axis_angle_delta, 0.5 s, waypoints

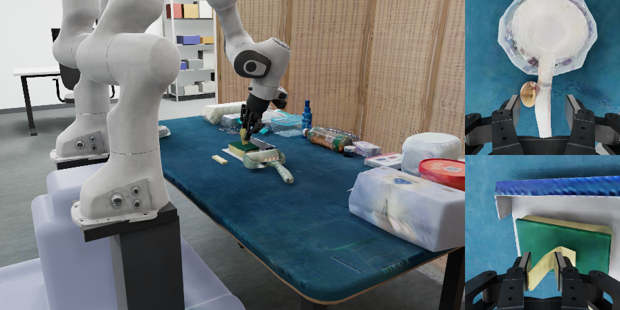R 452 18 71, -16 38 -91, -6 -93 -37, 24. L 239 465 46, 0 0 -100, -89 -45 0, 45. Camera -219 -1110 411, 46 84 -30, 87 -48 -1

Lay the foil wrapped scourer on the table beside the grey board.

right position: 0.0 0.0 0.0; gripper: 6.2
left position: 0.1 0.0 -0.5; rotation: 0.13 -0.99 0.02 0.2; gripper: 0.0
